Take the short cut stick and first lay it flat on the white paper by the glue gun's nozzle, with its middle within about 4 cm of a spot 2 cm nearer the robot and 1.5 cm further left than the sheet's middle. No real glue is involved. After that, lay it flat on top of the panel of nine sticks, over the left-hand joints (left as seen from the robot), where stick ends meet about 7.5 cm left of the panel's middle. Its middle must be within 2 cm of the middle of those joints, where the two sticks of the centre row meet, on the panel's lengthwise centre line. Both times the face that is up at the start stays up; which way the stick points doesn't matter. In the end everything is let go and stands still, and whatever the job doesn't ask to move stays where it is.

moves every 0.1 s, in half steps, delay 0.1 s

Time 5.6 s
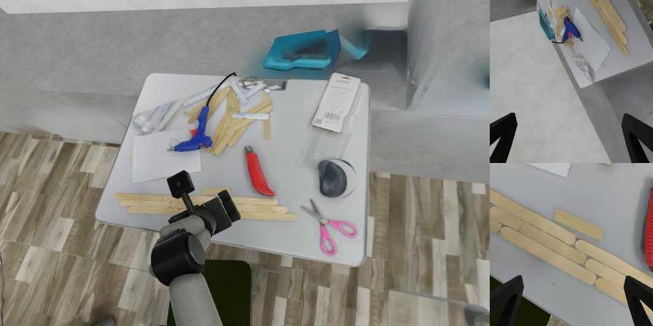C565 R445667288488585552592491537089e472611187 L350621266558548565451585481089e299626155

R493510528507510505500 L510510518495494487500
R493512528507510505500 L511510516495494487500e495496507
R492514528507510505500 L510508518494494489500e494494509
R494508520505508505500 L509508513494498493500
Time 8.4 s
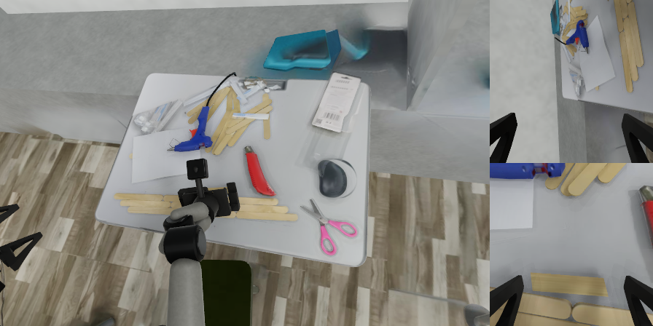C565 R443679306497573568600499506089e449624192 L360631277562541567486590458089e301629162

R496496503
R496496503
R496498503
R498498502
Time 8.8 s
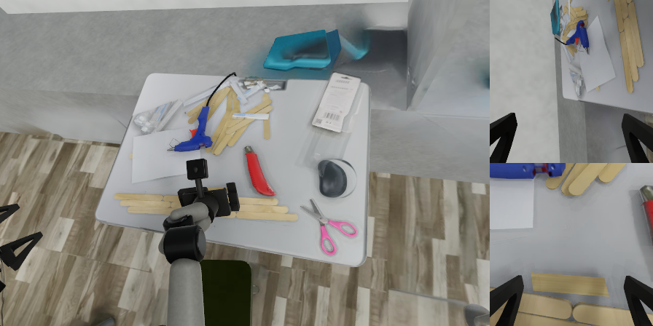C565 R443679306497573568600499506089e449624192 L361631277562541567486590458089e301629162

hold
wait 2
R501502504
R499506504
R495508503
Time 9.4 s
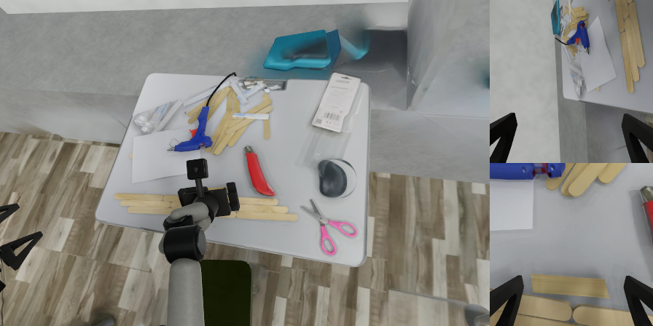C565 R443680306497573568600499505089e449624193 L361631277562541567486590458089e301629162

R493500507
R495500507
R495502507
R495504507500496500500
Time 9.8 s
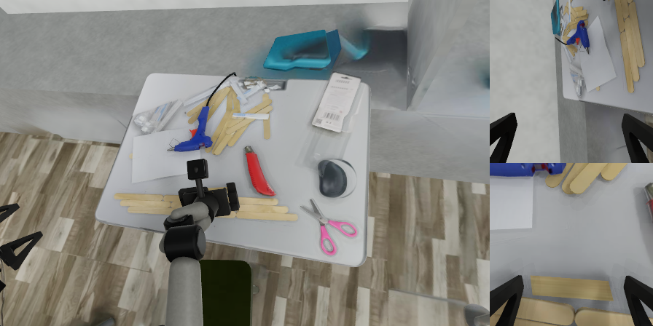C565 R443682307497573568600499505089e448624194 L361631277562541567486590458089e301629162

R495502505
R496500503e490506500
R496504501e489510496
R493510495
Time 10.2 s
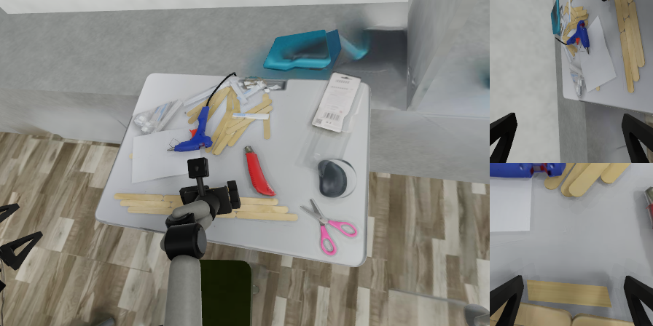C565 R443682308497573569600498506089e447623194 L361631277562541567486590458089e301629162

R493512493
R494512493
R494510493
R496512493
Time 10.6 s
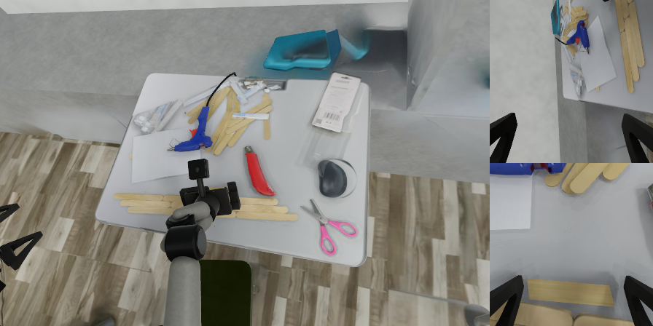C565 R443683307497573568600499506089e446624194 L361631277562541567486590458089e301629162

R498512492
R499508496
R499506496
R499504496
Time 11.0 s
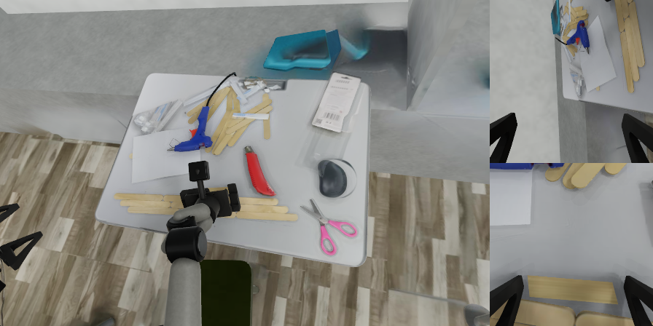C565 R442684307496573568600499506089e446625193 L361631277562541567486590458089e301629162

R499504496
R497504496
R498504498
R498504498
R498502498
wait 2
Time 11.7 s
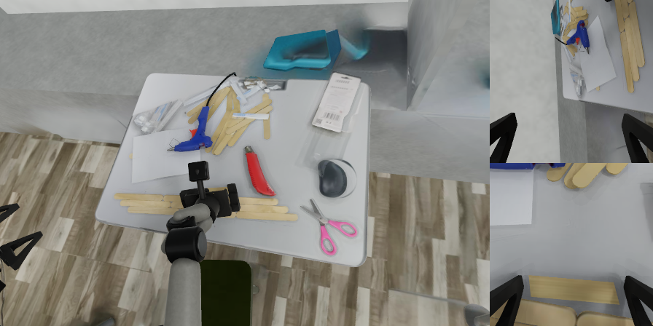C565 R442684307496573568600499507089e446625193 L361631277562541567486590458089e301629162

hold
R500504498
R500504498
R498504498500500500495
R498504498500500500495
R502504498500500500495
R505504497500502500495
R504502499500502500495
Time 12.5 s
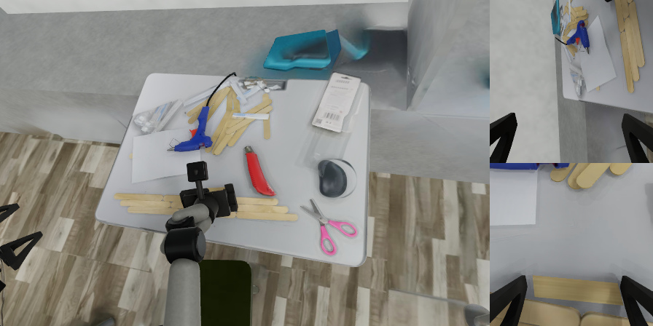C565 R441684307495573569600500507080e446625193 L361631277562541567486590458089e301629162

R504502499500502500495
R504502497498500500495
R502502498498500500495
R502500500500502500495
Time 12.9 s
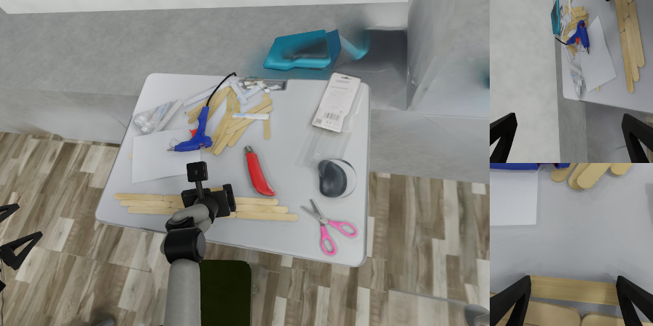C565 R441684307495572569600500507075e446625193 L361631277562541567486590458089e301629162

R502500500500500500495
R501492504500500500495
R502482510500500500508
R493474516500506500500
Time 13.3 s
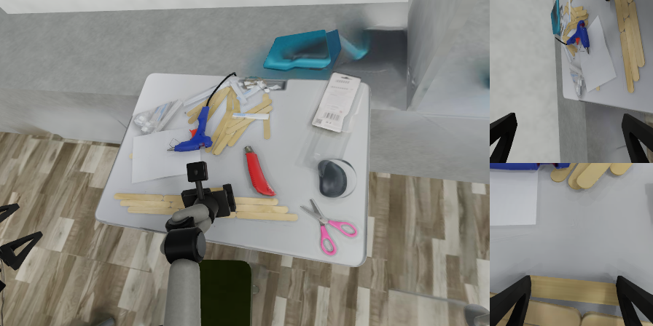C565 R441684307495573569600500507075e445625193 L361631277562541567486590458089e301629162

R486468519500514500500
R471468520502518500500
R466470521504518501500
R471480516502516502500
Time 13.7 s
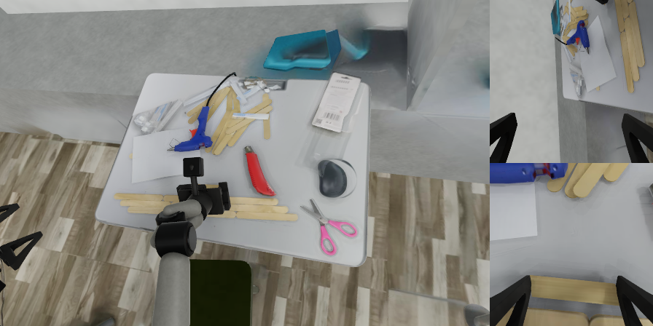C565 R439681308502573568600500497075e441624196 L361631277562541567486590458089e301629162

R482486512502510500500e457500509
R486488511502510498500e454502505
R477492507500512502500
R471492508502512502500
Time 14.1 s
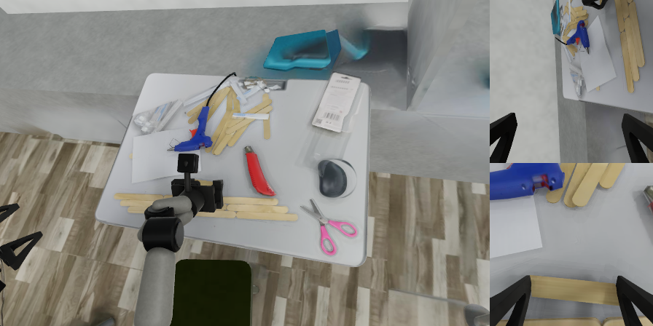C565 R437680310509573567599499487075e433623198 L361631277562541567486590458089e301629162

R479494506502512502500
R489494506502510500500
R491496506502508500500e464494505
R491494506502508500500e462494504
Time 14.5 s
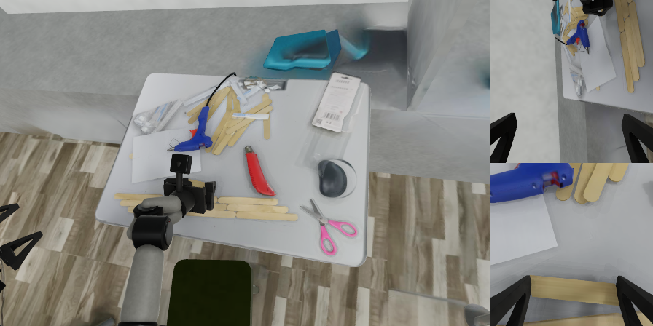C565 R434681310516574566598498479075e427621199 L361631277562541567486590458089e301629162

R481496506503504504500
R483494508502504502500
R491496506
R497496505502506498500
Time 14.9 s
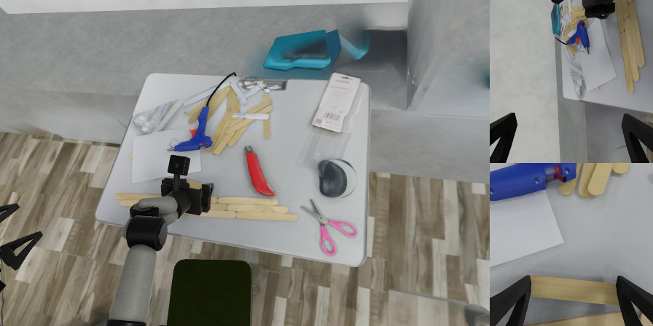C565 R430684309515575565597500477075e423621200 L361631277562541567486590458089e301629162

R498486509505506497500e478490504
R496488509e478496501
R493494506
R496502501
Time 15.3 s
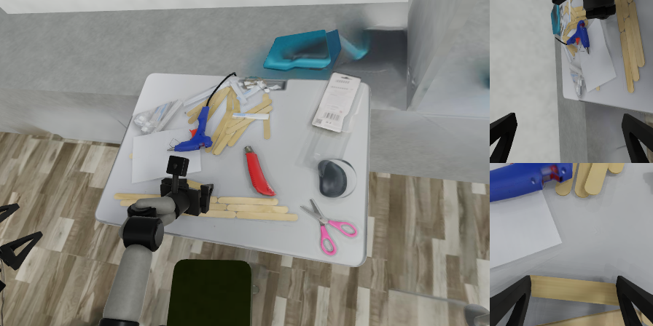C565 R431683310519573565596498474075e421620200 L361631277562541567486590458089e301629162

R500504498
R500502500
hold
R501498504
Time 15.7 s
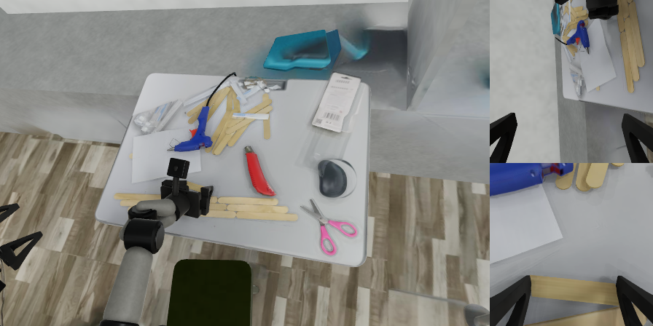C565 R430684309519573566596499473075e420621200 L361631277562541567486590458089e301629162

R503496504
R501496504
R501496504
R499494504
R499494504
R501496504
R500496502500500500515 L509506506497498495500
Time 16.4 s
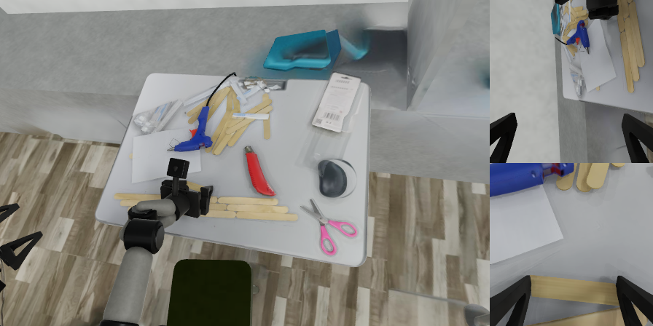C565 R430684309519573566596499474075e420621200 L361631277562541567486590458089e301629162

R498496502500500500515 L517512513492494489500
R500498500500500500509 L518514517491492487500
L516510517491492487500
R502496502 L510504510496496493500
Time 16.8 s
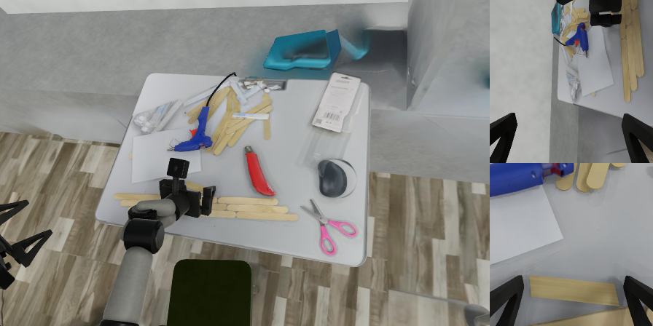C565 R430684309519573566596499474089e420621200 L364634280562541567494588452089e302630164

L512504510496496493500
R500496502 L517510513492492491500
R500496502 L519514514492492489500
R500496502 L520510516494492489500
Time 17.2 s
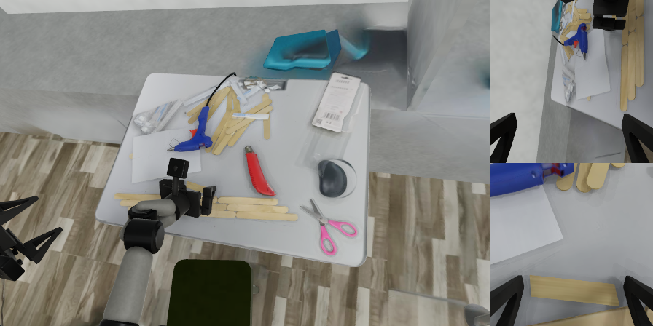C565 R430684309519573566596499474089e420621200 L367636282561540568502585448089e304631166

R500496502e488496502 L515508515494492489500
R500490502e485498499 L515508513492492491500
R496484503 L517510515492492491500
R496486499 L521510514492492489500
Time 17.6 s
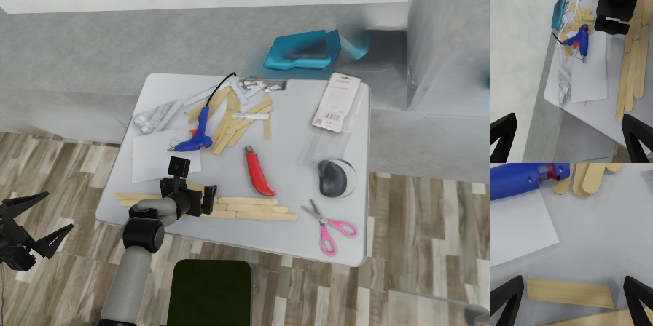C565 R431683310519573566596499473089e419620200 L370639285560540569511581443089e307633169

R498488498 L517510515492492489500
R498490498 L517510515494492489500
R503484495 L517510515494492491500
R509478494 L519510512492492491500
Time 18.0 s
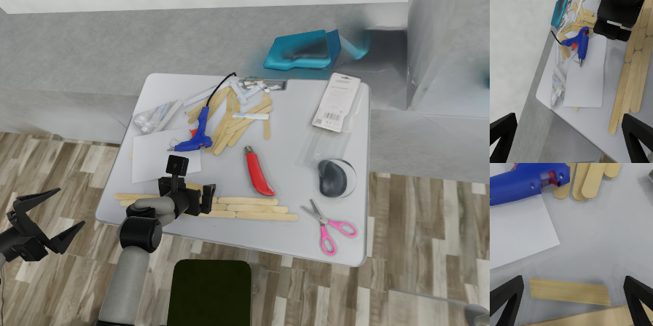C565 R431680309519573566596499474089e418622199 L375643288559540570521576438089e311636171

R517476492 L519508514492490489500
R516480489 L519510514492490489500
R518486488 L519510512494492491500
R518492486 L515508511494492493500
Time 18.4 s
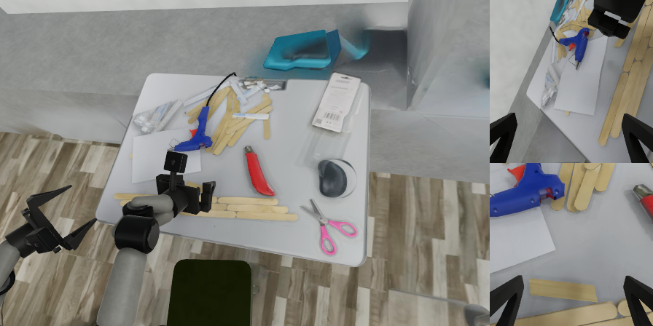C565 R434674309519572566596499473089e418624197 L378645290558541571529571435089e315638173

R520492486 L512506510494494493500
R523492485 L512506510495494495500
R525492485 L514506509495494495500
R524492487 L516504509497494495500
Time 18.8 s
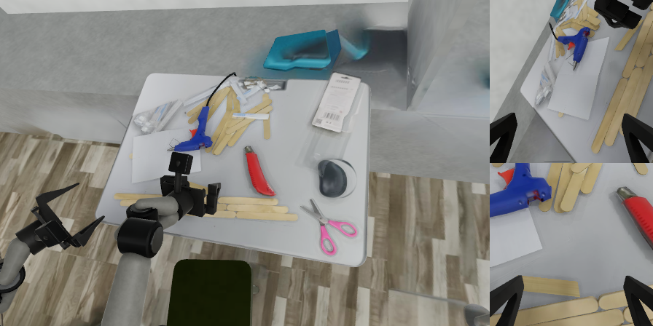C565 R438671306519573566596499473089e419627195 L381647291556542571535566434089e318640175

R522490487e498510490 L512506510497494495500
R521490485e496510491 L512508508494494493500
R523494483 L514508509494492493500
R523494485 L516506509494492493500
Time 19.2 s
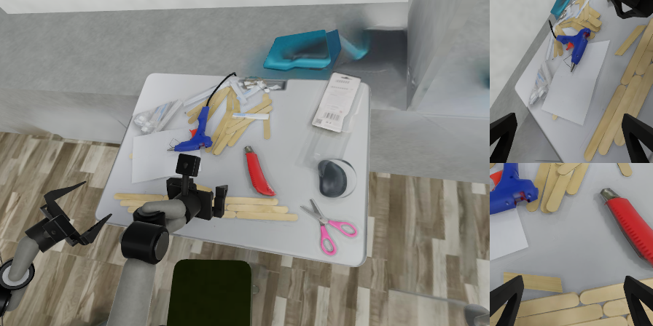C565 R443669304519573566596499474089e419629193 L384649293555542572541562433089e322641177

R527494484 L516506509494492493500
R529496484 L514508509495492495500
R527498484 L516508509495494495500
R525496485 L516508509494494493500
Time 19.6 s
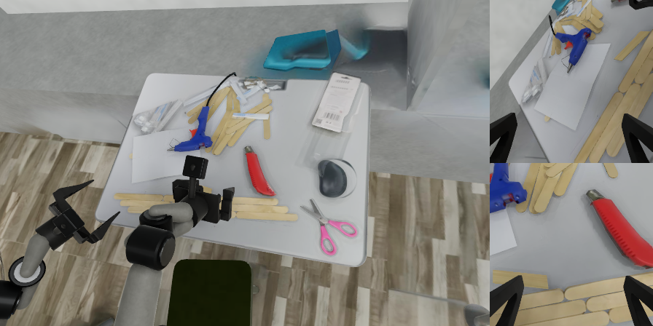C565 R448667302519573566596499473089e421631191 L387652295553543573547557433089e326642178

R527496484 L515506511494492493500
R516498489 L509504506497496496500
R514500489 L509502506497496496500
R518498488 L511506506495494497500
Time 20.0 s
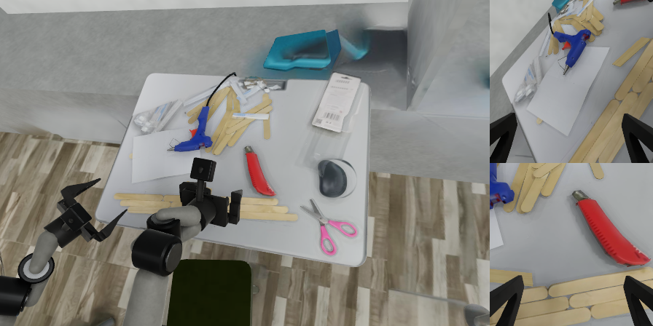C565 R452666299519573566596499473089e424633189 L389653296551544574552552433089e330643180

R525498485 L518508507495492495500
R525496485 L516506507497492495500
R525496485 L514508509495492495500
R527498484 L514508509495494495500
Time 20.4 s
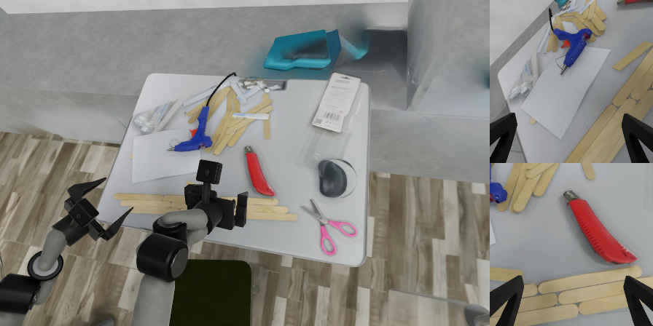C565 R456664297519572566597499474089e426634188 L392655297549545575557548433089e334644181

R527500484 L516506509495494495500
R518500488 L509502504497494496500
R518498488 L511502504497494495500
R520498488 L511506506495492495500
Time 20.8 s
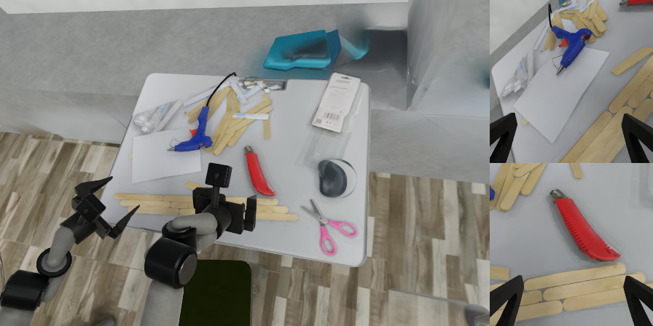C565 R461664295519573566597499474089e429635187 L395657299547546575562544435089e338644182

R529496484 L518512507495492495500
R529496484 L518508509495494495500
R528494486 L516508509495492495500
R526494487 L518506509495492495500
